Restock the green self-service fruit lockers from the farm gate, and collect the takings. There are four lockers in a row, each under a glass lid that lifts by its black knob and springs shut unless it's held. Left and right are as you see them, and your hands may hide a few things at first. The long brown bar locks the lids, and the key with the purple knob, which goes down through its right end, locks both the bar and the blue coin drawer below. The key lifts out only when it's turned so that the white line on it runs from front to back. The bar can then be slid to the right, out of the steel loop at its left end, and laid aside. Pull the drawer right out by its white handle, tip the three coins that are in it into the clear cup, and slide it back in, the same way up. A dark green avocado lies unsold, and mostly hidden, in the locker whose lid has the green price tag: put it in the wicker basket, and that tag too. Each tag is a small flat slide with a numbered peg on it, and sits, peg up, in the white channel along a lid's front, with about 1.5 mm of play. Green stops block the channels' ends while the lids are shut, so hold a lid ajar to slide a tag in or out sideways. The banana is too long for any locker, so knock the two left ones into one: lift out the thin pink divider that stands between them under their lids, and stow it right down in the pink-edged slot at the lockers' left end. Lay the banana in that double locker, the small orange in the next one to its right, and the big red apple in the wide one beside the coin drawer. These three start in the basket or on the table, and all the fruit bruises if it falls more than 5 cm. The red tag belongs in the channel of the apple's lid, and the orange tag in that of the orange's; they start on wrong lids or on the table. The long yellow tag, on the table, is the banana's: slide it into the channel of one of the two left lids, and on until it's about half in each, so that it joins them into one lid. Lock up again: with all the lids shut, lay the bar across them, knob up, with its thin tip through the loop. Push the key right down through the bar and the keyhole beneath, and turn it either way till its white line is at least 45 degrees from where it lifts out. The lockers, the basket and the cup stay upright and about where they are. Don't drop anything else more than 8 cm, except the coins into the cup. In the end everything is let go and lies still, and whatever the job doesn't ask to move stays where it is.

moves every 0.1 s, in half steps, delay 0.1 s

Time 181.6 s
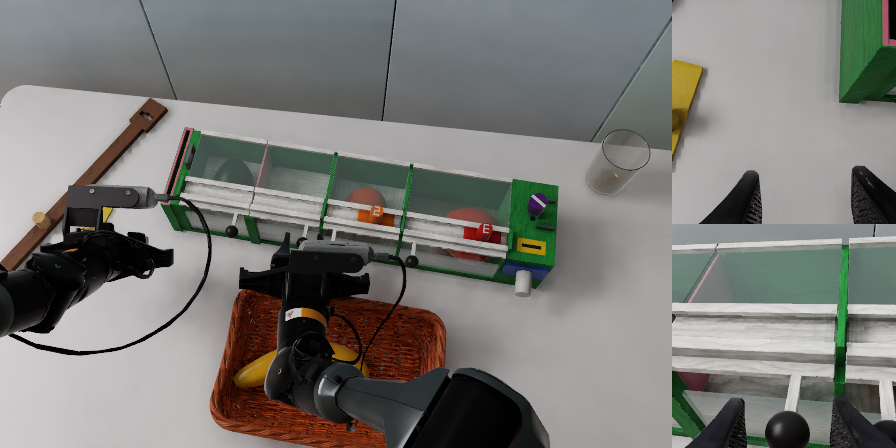C566 R488713342494543590599514500037 L428716342505584554600496497035

L422512541507450505500
L435508532506460503500
L443506525504466504500
L450506522504470504500
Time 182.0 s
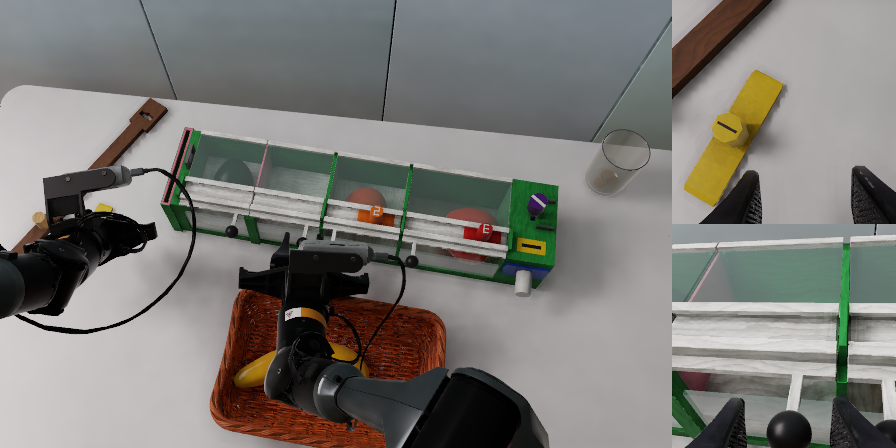C566 R488713342494543590599514500037 L418719348490583554598498520035

L454504520504472504500
L458502517504476504500
L461500513504478504500
L467500510504482504500
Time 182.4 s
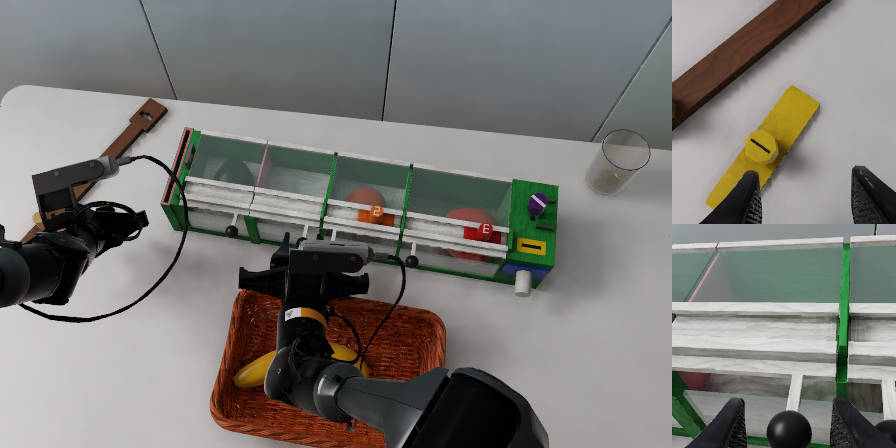C566 R488713342494543590599514500037 L414720350484583554595499530035

L469500510504482504500
L467500510504482504500
L467500512504482504500
L471498507502486504500
